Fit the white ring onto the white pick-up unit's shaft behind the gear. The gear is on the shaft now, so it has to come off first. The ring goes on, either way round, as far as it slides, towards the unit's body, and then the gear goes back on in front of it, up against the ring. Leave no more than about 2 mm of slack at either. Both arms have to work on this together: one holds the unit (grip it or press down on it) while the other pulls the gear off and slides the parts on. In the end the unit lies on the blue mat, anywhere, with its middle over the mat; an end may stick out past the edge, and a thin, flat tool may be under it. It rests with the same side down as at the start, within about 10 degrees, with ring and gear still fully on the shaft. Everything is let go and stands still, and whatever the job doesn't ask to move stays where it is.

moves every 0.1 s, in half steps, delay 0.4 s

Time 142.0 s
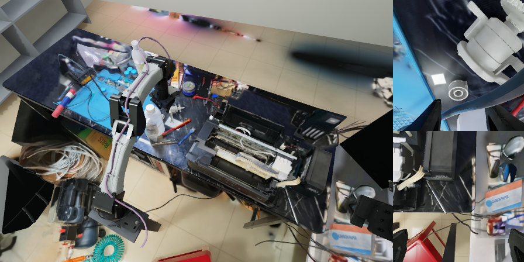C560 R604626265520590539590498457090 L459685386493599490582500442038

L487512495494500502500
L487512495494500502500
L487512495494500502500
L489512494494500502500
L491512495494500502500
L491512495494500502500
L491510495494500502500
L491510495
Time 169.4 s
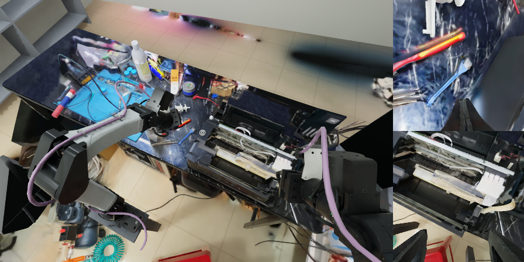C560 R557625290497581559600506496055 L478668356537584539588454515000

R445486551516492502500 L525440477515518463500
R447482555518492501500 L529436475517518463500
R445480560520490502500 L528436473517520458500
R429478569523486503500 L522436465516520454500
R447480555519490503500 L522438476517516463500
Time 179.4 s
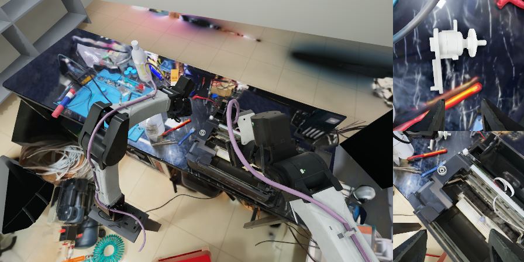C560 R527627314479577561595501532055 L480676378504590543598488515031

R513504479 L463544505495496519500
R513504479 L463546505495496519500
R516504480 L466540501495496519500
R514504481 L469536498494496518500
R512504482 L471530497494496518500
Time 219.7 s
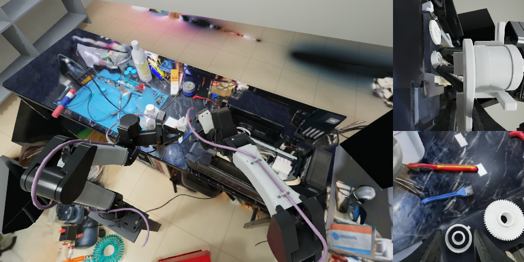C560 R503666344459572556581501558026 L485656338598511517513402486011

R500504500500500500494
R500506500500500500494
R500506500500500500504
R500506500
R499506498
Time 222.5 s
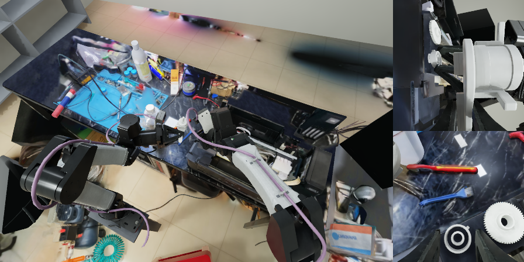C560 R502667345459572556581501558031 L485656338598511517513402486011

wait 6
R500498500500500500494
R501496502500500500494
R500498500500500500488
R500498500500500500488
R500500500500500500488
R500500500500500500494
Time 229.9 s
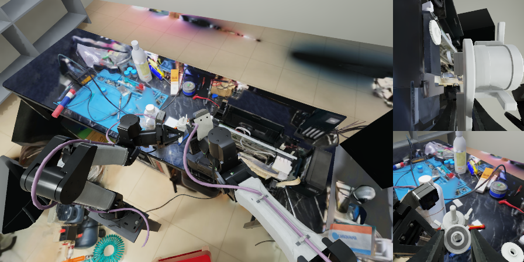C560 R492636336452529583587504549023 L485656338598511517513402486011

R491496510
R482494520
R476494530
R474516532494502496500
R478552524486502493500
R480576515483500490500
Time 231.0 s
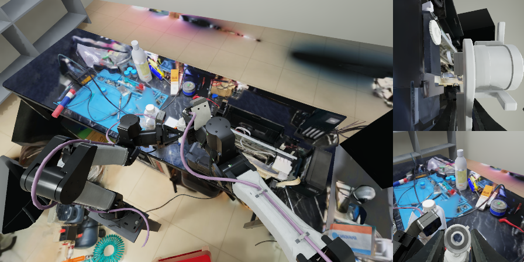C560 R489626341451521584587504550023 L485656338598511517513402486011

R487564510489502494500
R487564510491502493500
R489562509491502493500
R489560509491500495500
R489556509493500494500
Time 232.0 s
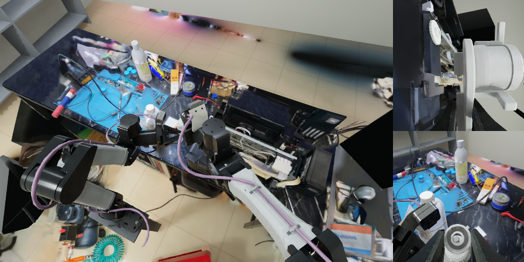C560 R488632342451525584587504549023 L485656338598511517513402486011

R492552506491500495500
R492552506491500495500
R492552506491500495500
R492552506491500495500
R491548504493500494500
R494530500494500496500
R497516497
R499514498
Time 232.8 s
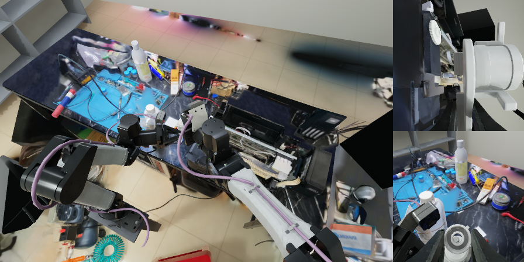C560 R488633343451525584587504549023 L485656338598511517513402486011

R500514500
R500514500
R499514498
R499514498
R500514500
R500514500
R500514500
R499514498
R499514503
R498514505
R497516508
R495516509
R497514508
R496514510
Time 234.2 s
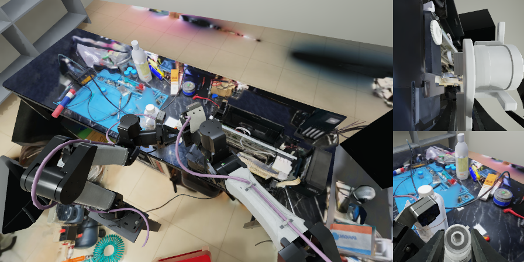C560 R487636343451526583587504550023 L485656338598511517514402487011

R499514507 L500500496
R500514504 L502500495
R501514502 L503500492
R501514502 L503500492
R501514502 L503500492
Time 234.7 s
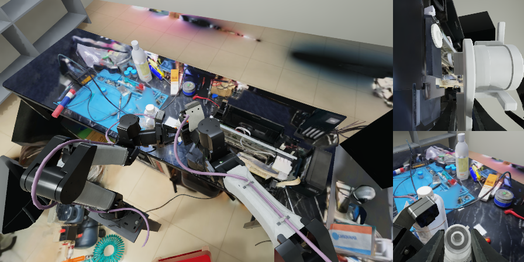C560 R486637345451527583587504550023 L484656339598511519514402487011

R501512502 L503500492
R501514502 L503500492
R501514502 L503500492
R501512502 L503500492
R501512502 L503500492
R501512502 L501500493
R501512502 L501500493
R501512502 L501500493
R501512502485502489500 L501500493
R500512504470500480500 L501500493
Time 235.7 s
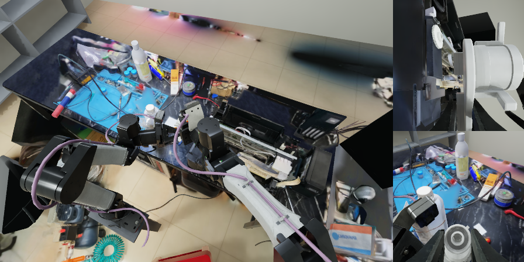C560 R486637345451527583587504550023 L484656339597511519514402487011

R501512502459500474500 L503498492
R504514498454500472500 L505498491502506499490
R504520494465500478500 L506498489502508499490
R506526493477500486500 L506498489502508499490
R504528494487500490500 L506498489502508499490
R504526498493500494500 L503498492
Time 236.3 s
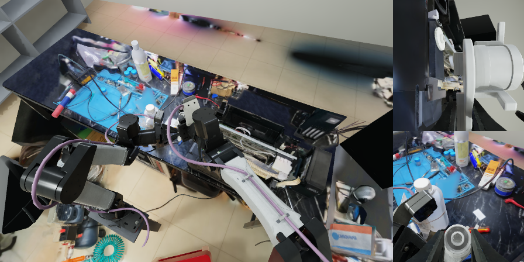C560 R485638346454543578587504549023 L484656340597512521515402488011

R502510504
R502498506502500499500 L500498504
R500504506 L500498504
R500508506501500497500 L500498504
R500508506 L500498504
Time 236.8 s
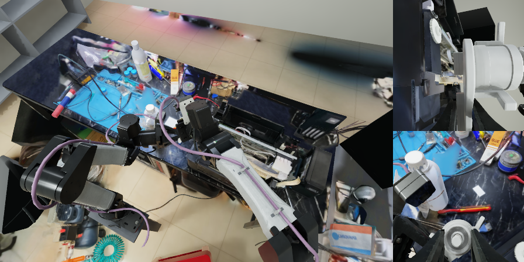C560 R485644345459559570587504549023 L485656338598511516513402486011

R500506506 L500498504
R500506506 L500498504
R500506506 L500498504
R500504506 L500496506
R500504506 L500496506
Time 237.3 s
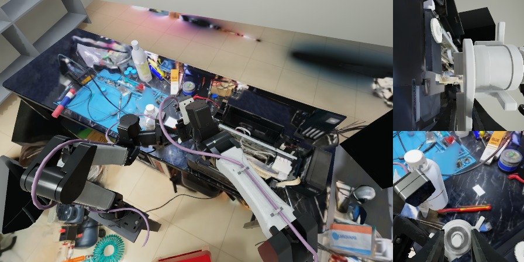C560 R485644345459559569587504548023 L485656338598511516514402487011

R500504506 L500498504
R500504506 L500496504
R500504506 L500496504
R500504506 L500498504
R500504506 L500496504
R500502506 L500496504
R500502504 L500494504
R500502504 L500494504
R502500504 L500494504
R502500504 L500494504
R502502504 L500494504
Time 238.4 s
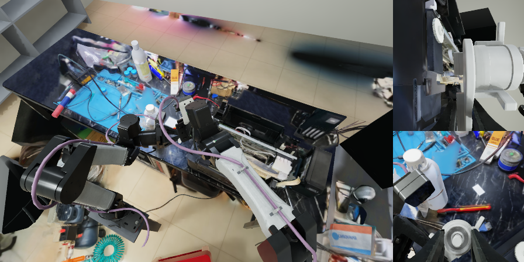C560 R485644345459560569587504548023 L484657338598512516514402488011

R502502504 L500494504
R502502504 L500494504
R502502504 L500494504
R502502504 L500494504
R502500504502500499530 L500494504
R502498504502500499530 L500494504
R502492499500500500519 L499498507
R503478492 L495504515496490502490
R513464475 L495506515496490502490
R522458458 L495508515494490502490
R544456449 L495510513494490502490
R562438446 L495512513493490503490
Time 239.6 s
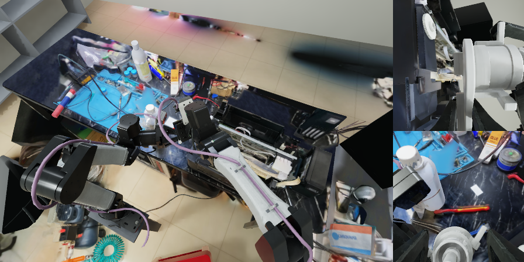C560 R485647347460559570588502548051 L485655336599510513512402484011

R574438460504494505500 L495510515493490503490
R585454480502492504500 L495512515493490503490
R570464491502492504500 L495512515493490503490
R561488496496488500500 L495512513493490503490
R550500496490482498500 L495512513493490503490
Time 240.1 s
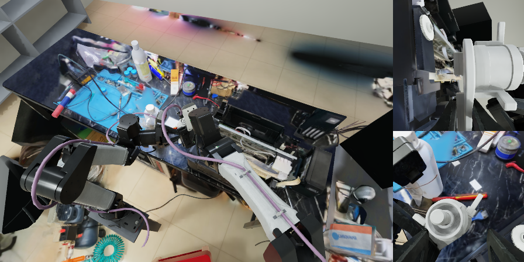C560 R490649341462562568588501548051 L485655336599509513511402483011

R536498494490480498500 L495512513493490503490
R534512494487480495500 L495512513493490503490
R539524499484482494500 L495512513493490503490
R536528498482482492500 L495512513493490503490
R527516491483484496500 L496512510493492503490
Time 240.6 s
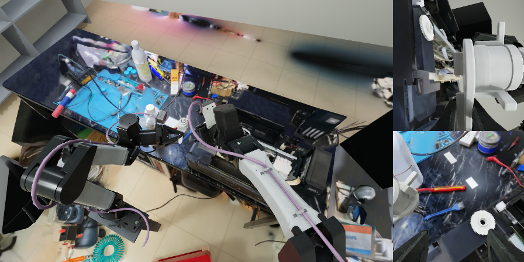C560 R505650344463564567587500549051 L485654336599509513511402482011

R512508488487486499500 L498510505493494503490
R504504488489488500500 L497510503493496503490
R498498490490490502500 L497510503492496501490
R494498492491492504500 L498508501494498500490
R494496492491494504500 L498508501494498502490
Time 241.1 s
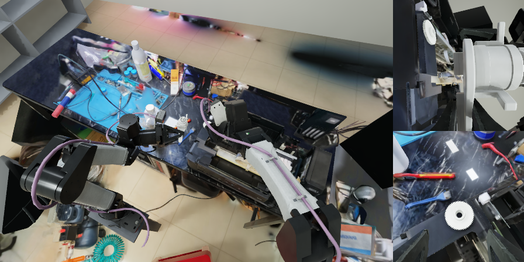C560 R513658348463570561584498554051 L485655338598510516512402483011

R494492490493494505500 L498508501
R492492492493494505500 L498508501
R492492492493496505500 L498506501
R489492494494496507500 L498506501
R490490491494496507500 L498506501
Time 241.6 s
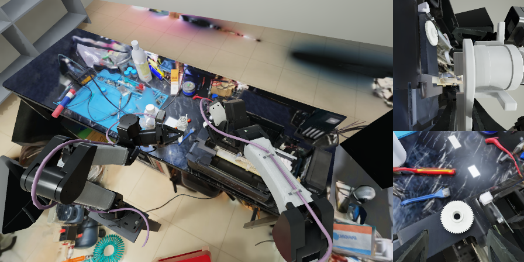C560 R513661350462572558582497557052 L485655338598510516513402484011

R493484488494496507500 L498506501
R493476488496496506500 L498506501
R495472487496496506500 L498506501
R495472487496496506500 L498506501
R496476486496496506500 L498506501
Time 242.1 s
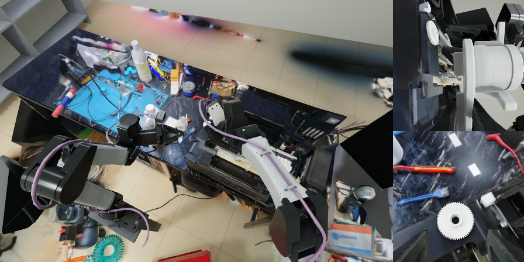C560 R512664351462573557582497557052 L485655338598510517513402485011

R496480484494496507500 L498504501
R495480483494496507500
R495480483494496507500
R495480483494496507500
R495480483494496507500
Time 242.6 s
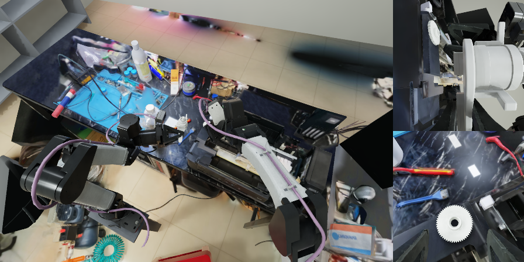C560 R512664352462572558582497557052 L485656338598511517513402486011

R495480483494496507500
R496480484495496504500
R497480488
R500478494
R498478496
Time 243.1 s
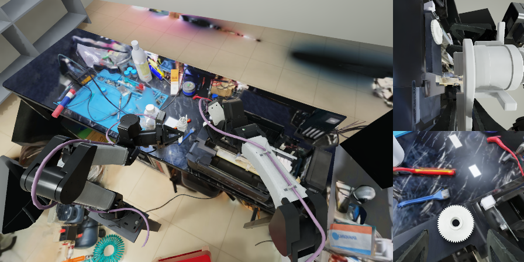C560 R512664352461572557582498558052 L485656338598512517514402487011

R499476498
R499476498
R499486507
R495496513
R495496513
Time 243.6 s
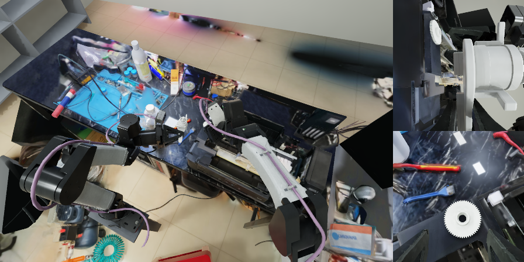C560 R511664350460574555581501559052 L485656338598511517514402486011

R495512513
R496522512
R495522515
R495518515
R495514513
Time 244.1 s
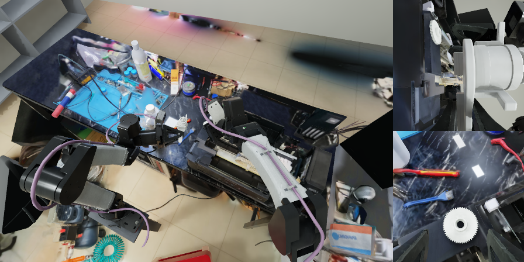C560 R511663352459572556581500559052 L485656338598511517514402486011

R495508509
R496508510
R495510513
R496508512
R496504510
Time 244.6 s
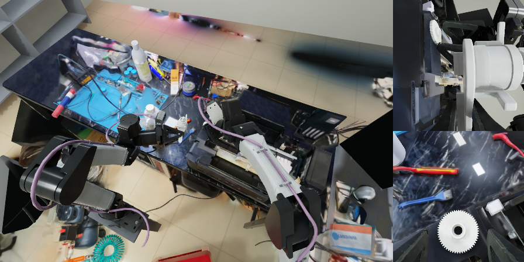C560 R510667353460573555581500559052 L485656338598511517514402486011

R498500510
R498498510
R498498510
R497498508
R497498508
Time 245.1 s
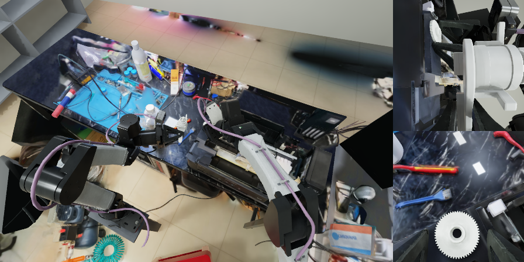C560 R510668354460574554581501559052 L485656338598511517514402486011

R497500508
R499498507
R497500508
R499500507
R499500507
R499500507
R499500507
R499500507
R499500507
R498502505
R500500504
R500498504
R500498504
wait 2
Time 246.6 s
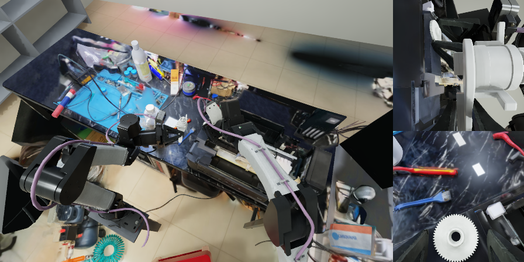C560 R510668355460573555581500559052 L485656338598511517514402486011

hold
R499498503501502502494
R501498502501502502494
R500500500501502502488
R500500500500502500488
R501502497498500501488
R501504497498500501488
R501502497498500501488
R500502496498500501494
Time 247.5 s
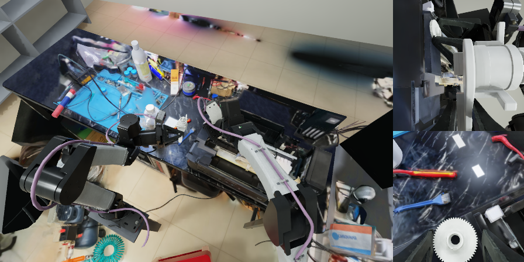C560 R510668355459572556581500559040 L485656338598511517514402486011

R500504496498500501494
R500502496498500501494
R500504496498500501504
R500504496
R500504496
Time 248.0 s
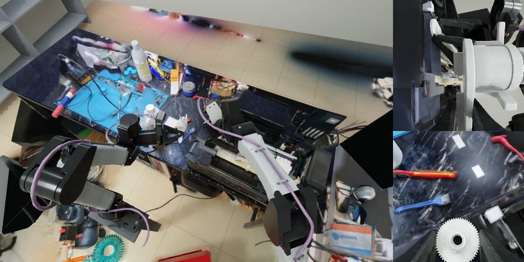C560 R510668355459572556581500558037 L485656338598511517514402486011

R500504496
R500504496
R500504496
R500504496
R500504496
R500504496
R500504496
R500504496
R501504497
R501482497509504507500
R499460498522508517500
R497434477529510523500
R494406464534510525500
R487378453539510527500
R477352451546510528500
R470334448552510531500
R476360469544508523500
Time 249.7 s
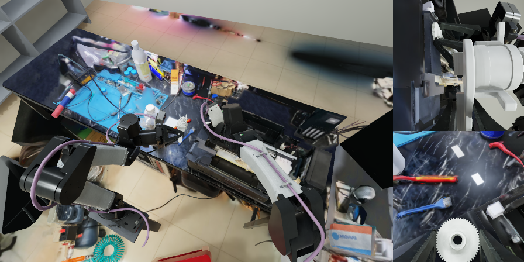C560 R510668353457566562583502556037 L485656338598511517514402486011

R482368468542510524500
R485386469537514521500
R482398456534514520500
R472406468528510516500
R471414482524510512500
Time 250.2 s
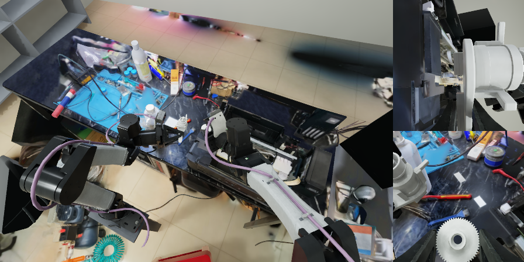C560 R506651341450546574584505554037 L485656338598511517514402486011

R478434494518510508500
R483450496512510504500
R484452498510508504500
R492454501510506504500
R490452502510506504500
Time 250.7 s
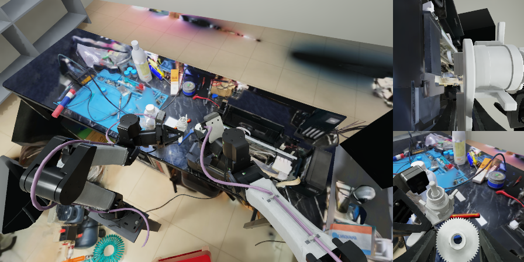C560 R500641335449533580585505552037 L485656338598511517514402486011

R489452505510506504500
R484452502512506504500
R481456501510506502500
R486462504510506502500
R493464505510506502500
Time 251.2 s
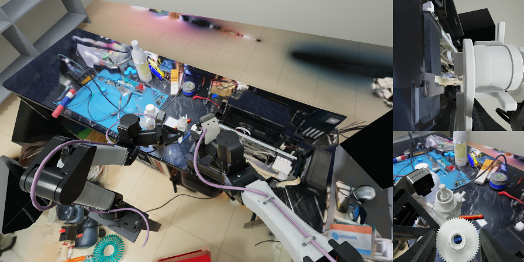C560 R497641334450532581586505551037 L485656338598511517514402486011

R499468507507506501500
R500470506507506501500
R500470506507504501500
R500472504507504501500
R500472504507504501500
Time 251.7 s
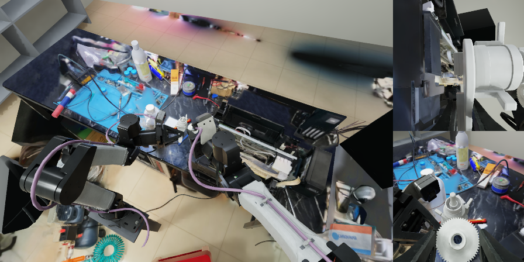C560 R494639334450530581586505551037 L485656338598511517514402486011

R500472504507504501500
R500472504507504501500
R500472504507504501500
R500472504507504501500
R499476503505502502500
R498484501
R500488500
R500488500
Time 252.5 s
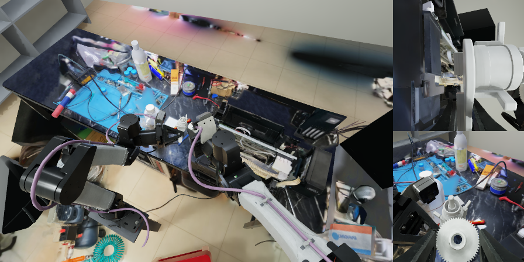C560 R494637334451529582587505550037 L485656338598511517514402486011

R500488500
R500488500
R500488500
R500488500
R500490500
R500492500
R500494500
R500494500
R499494498
